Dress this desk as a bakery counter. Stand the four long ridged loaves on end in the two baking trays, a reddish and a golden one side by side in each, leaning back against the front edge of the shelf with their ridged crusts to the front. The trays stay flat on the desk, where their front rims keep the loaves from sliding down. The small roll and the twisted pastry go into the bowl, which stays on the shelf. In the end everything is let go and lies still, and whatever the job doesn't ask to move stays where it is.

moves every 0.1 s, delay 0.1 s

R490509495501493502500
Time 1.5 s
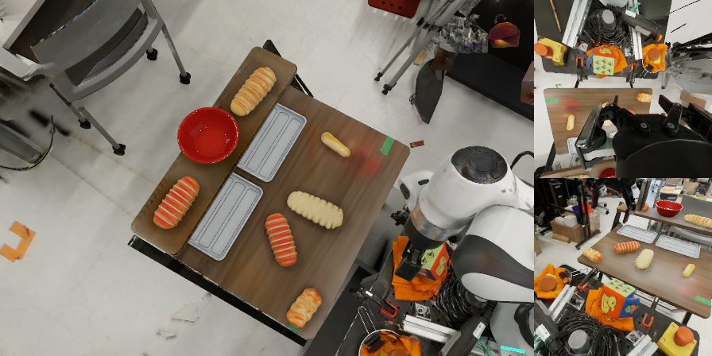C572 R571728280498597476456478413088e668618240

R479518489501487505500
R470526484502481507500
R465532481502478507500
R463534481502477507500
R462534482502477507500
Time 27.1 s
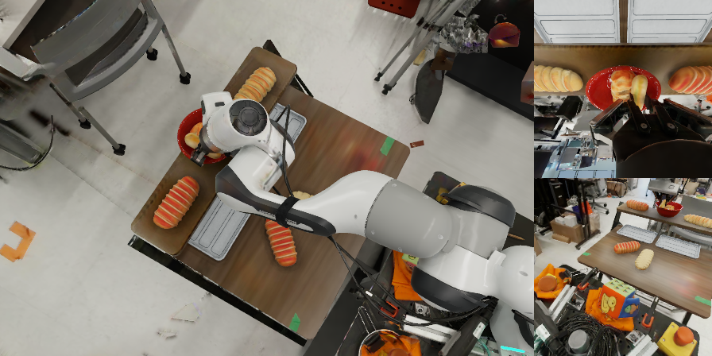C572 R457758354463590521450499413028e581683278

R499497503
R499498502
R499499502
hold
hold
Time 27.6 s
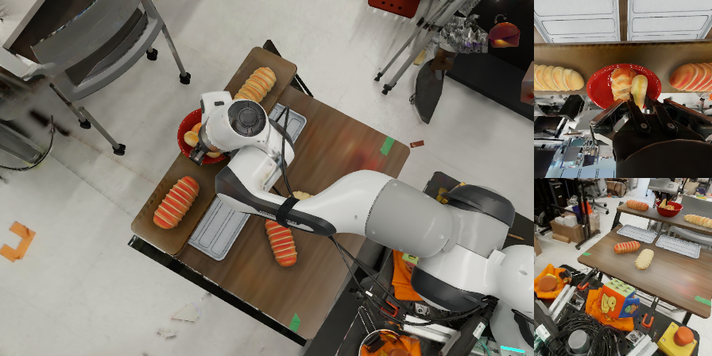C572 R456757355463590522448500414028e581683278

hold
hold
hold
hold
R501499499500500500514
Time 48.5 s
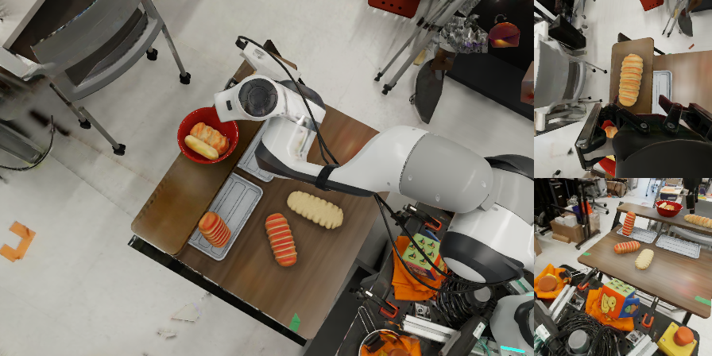C572 R490752387496587549588526460088e590672288

R491503522507490493500
R491502518506492494500
R492501516506493495500
R492500515506493495500
R493501513505494495500
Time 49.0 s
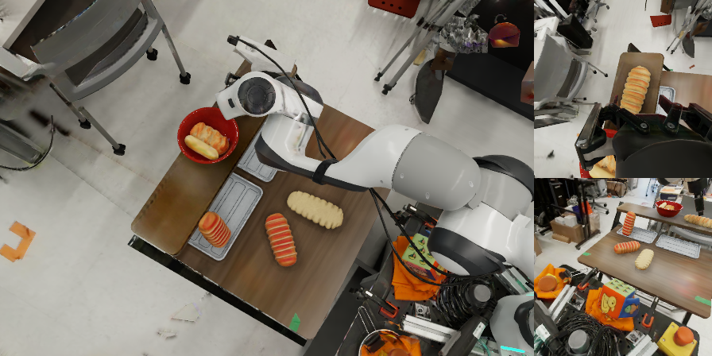C572 R491753395497584554594522472088e589679291

R493501512505495496500
R493501511504495496500
R493502510504495496500
R493501509504495496500
R493501506504497497500
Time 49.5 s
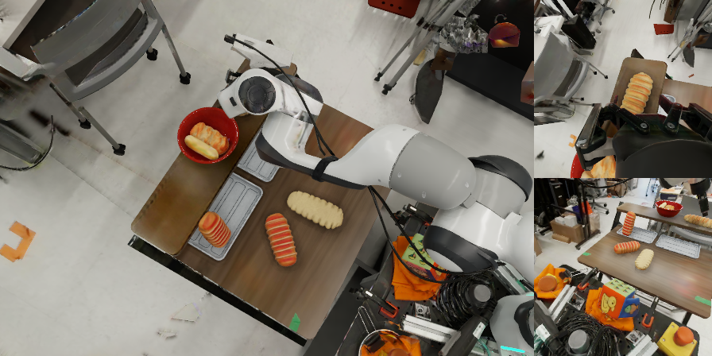C572 R491754399497582557596519478088e589683292

R493500503503498498500
R493500501
R492499500
R493499500
R493499499
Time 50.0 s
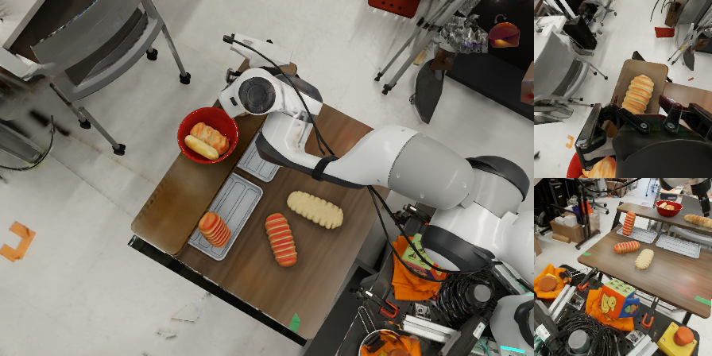C572 R491754400497582558596517480088e589685293

R493498499
R492494499
R493492500
R495491500
R497494500
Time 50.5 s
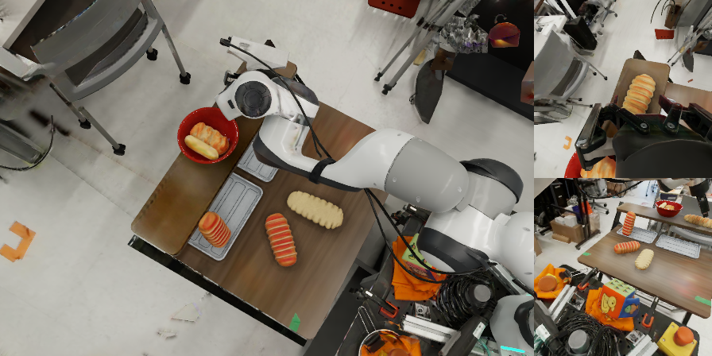C572 R489754400498581559597517481088e588688293

R500498500
hold
R501502499
R501502499
hold
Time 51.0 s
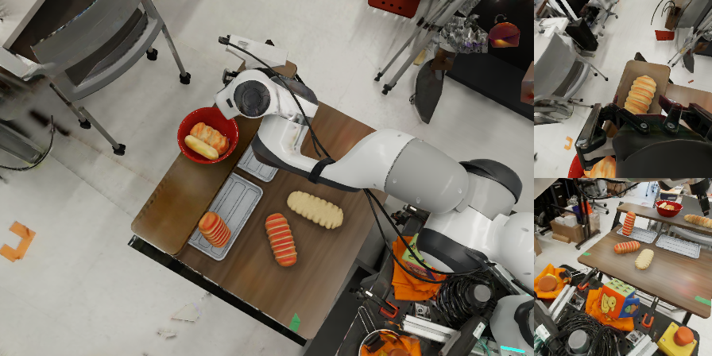C572 R489753400497580559597517481088e588689293

hold
hold
R500510500
R500520500
R500526500
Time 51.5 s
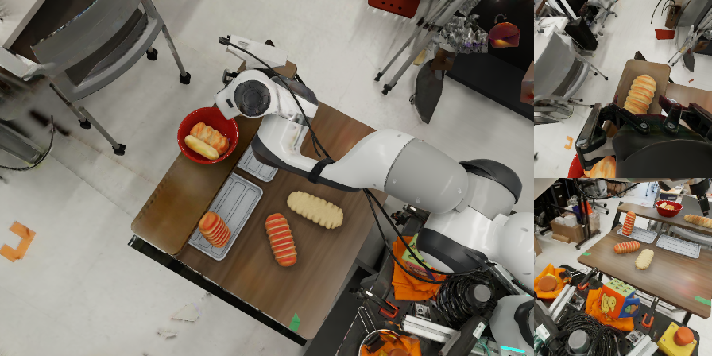C572 R489755400498581559597517480088e588690293

R499527501
R496522502
R494516503502499502500
R493511504502499503500
R493508504502499503500
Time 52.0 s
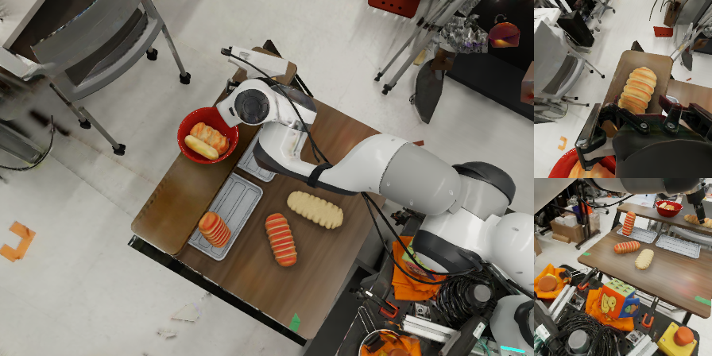C572 R491765399500582558597514481088e588694293

R493505504502500503500
R494503504502500503500
R494502504502500503500
R495502504501500503500
R495501504501500503500
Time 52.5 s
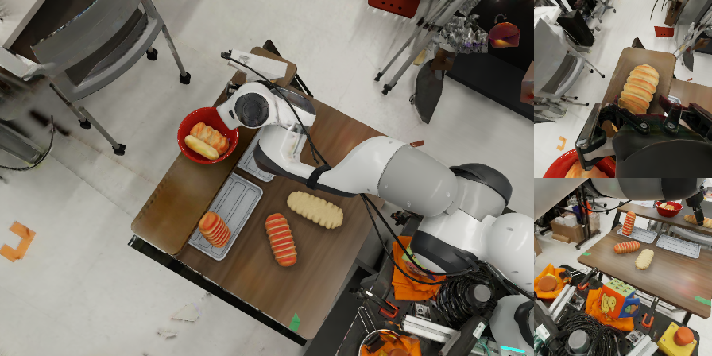C572 R490767399499582558597514481088e588696293

R495500504501500503500
R495499504501500503500
R496499504501500503500
R496500504501500503500
R497501503
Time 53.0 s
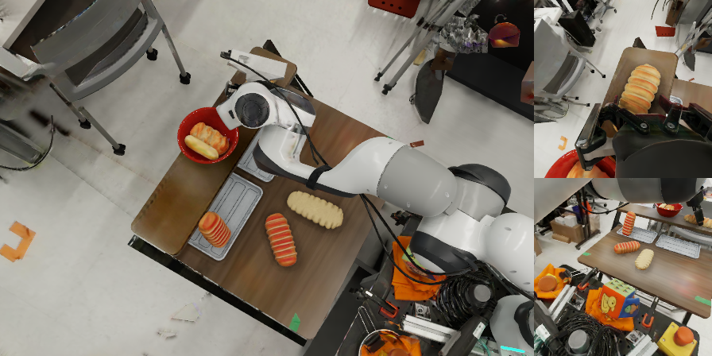C572 R489767399498581558597516482088e588697293

R498501501501501502460
R499501500500501501460
R499500499500500500460
R500499499500500500460
R501500499500500500460
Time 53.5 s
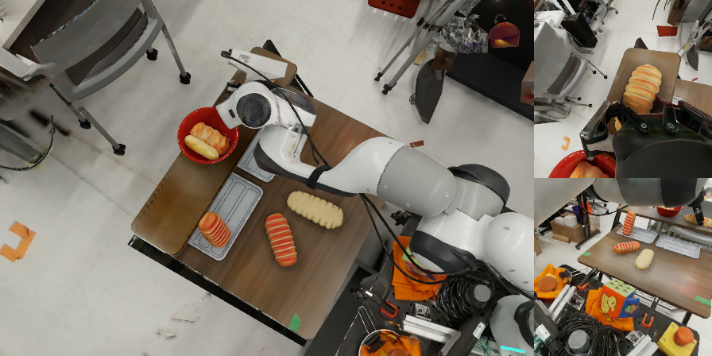C572 R489767400497581559597518481066e588698293

R501501499500500500460
R501501499500500499460
R502501499
R505487497499504503490
R509473494498508507490
R516467491496513511490
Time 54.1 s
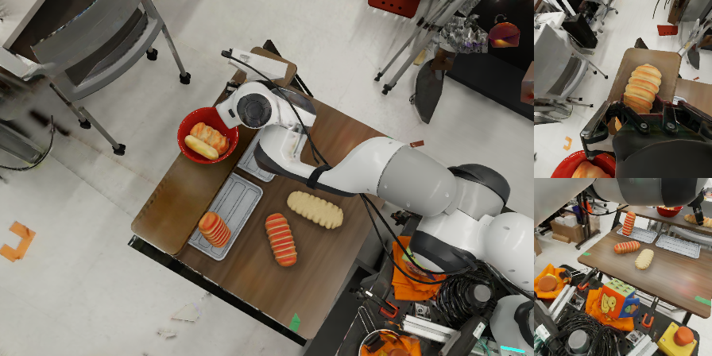C572 R488766400495581559595522479066e589694293

R523463487494517514490
R528470483493519515490
R531478479492520516490
R533486476491520516490
R533490475491520516490
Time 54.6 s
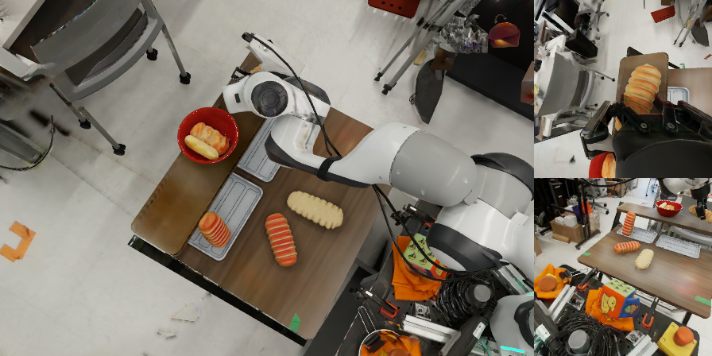C572 R492756399489582557581540458066e591677292

R533492475492520516490
R532492475492521517490
R532493475492521517490
R531494476492520517490
R531495477492520517490
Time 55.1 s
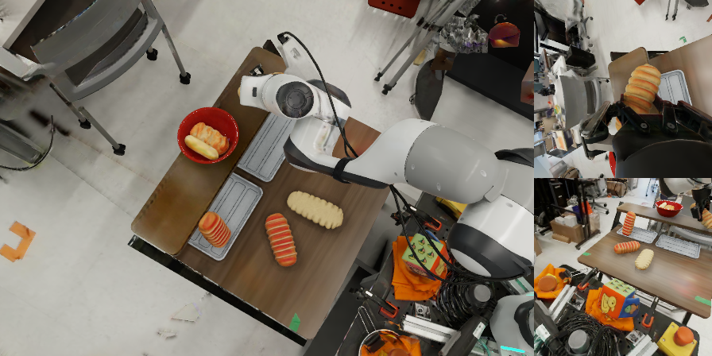C572 R499755394483583554557553437066e594664288

R530496478492520518490
R529498478493520518490
R529500478493520518490
R528502478493520517490
R527504479492520517490
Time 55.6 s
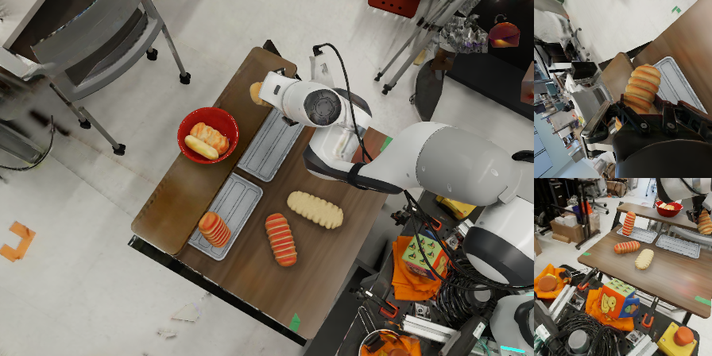C572 R506757390476581553526558422066e596657285

R526505480493520517490
R525505481493520518490
R525506482493520518490
R525507482493520518490
R525507483493520518490
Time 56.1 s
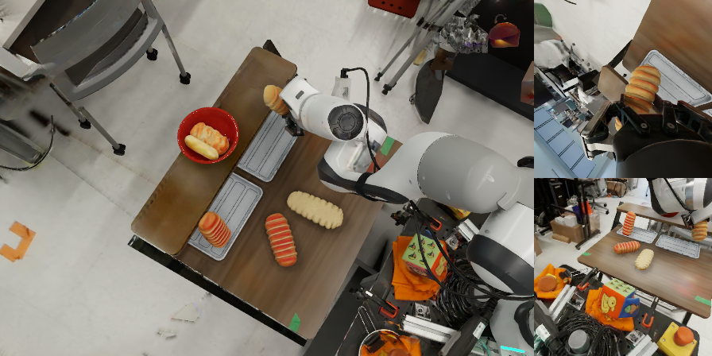C572 R512762386470579553491554416066e596654282

R524507483493520518490
R520509485493520517490
R516512488494520517490
R508512493495516514490
R503513498497512510490
